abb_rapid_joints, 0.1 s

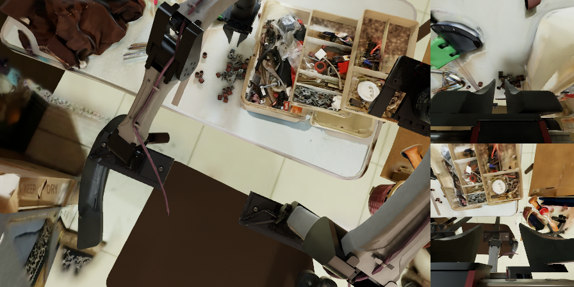R joints -12 85 111 -88 -5 -11, 268 -277 316, 48 -1 -88, 0 -100 1, 87. L joints -17 144 132 -79 0 -17, 427 93 42, -1 0 -100, 0 -100 0, 22. Camera 9 -19 853, 14 6 -99, 39 -92 0
T_ROB_R: MoveAbsJ [-11.6,84.7,111.1,-88.3,-5.0,-10.7], vmax, fine, tool0;
T_ROB_R: g_MoveTo 87.0;
T_ROB_L: MoveAbsJ [-16.7,143.8,131.7,-78.7,-0.1,-16.8], vmax, fine, tool0;
T_ROB_L: g_MoveTo 22.2;

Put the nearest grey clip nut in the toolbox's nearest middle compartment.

T_ROB_L: MoveAbsJ [-17.2,142.0,125.9,-75.2,0.0,-17.2], vmax, fine, tool0;
T_ROB_L: g_MoveTo 21.1;
